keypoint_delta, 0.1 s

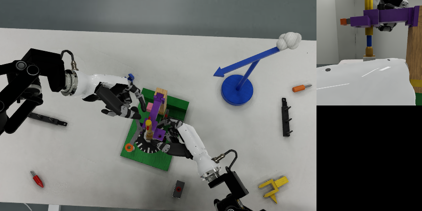R -14 816 174, -98 -12 14, 14 -1 99, 22, tips -42 131 183, -42 174 195, -48 131 147, -67 136 137, -87 143 129. L -36 694 198, 82 18 -54, 32 65 69, 23, tips 18 112 196, 17 171 199, 28 130 154, 49 134 148, 71 139 144. Camera 956, 0 96 30, 100 0 0

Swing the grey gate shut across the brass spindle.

R500500500503499522497500478t500500500 L496500500500497497503503504t500501500i500500500m500500500
